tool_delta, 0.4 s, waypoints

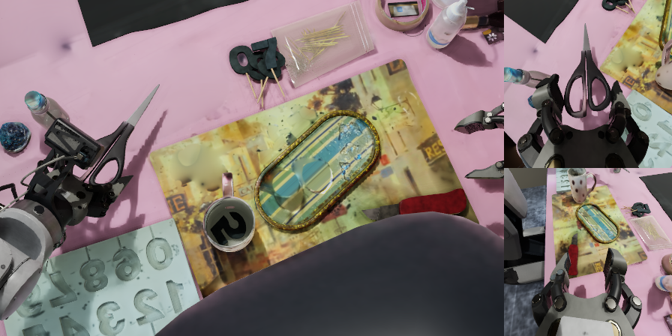R 306 878 218, -89 44 -14, -15 1 99, 65. L -223 905 209, 35 64 69, 83 13 -54, 84. Camera 1005, 0 98 22, 100 0 0

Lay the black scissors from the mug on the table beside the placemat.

R500500500500500500499 L462502532506507493459
